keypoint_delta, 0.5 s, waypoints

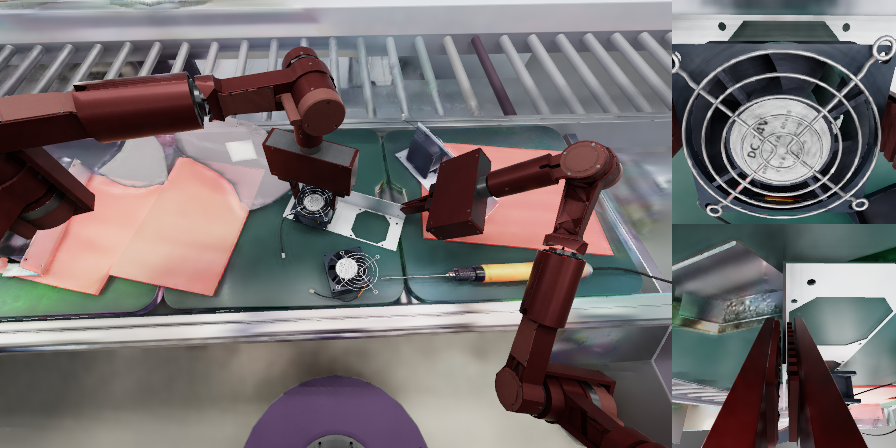R 157 532 328, -61 76 21, -33 0 -95, 2. L -43 530 351, 0 100 0, 95 0 -32, 80. Base. Head 0 62. Camera 584, 0 88 48, 100 0 0

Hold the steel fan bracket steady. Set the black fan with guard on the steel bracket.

R500500500499500496502500504 L502504505490499504512499497 B500500500 E500500
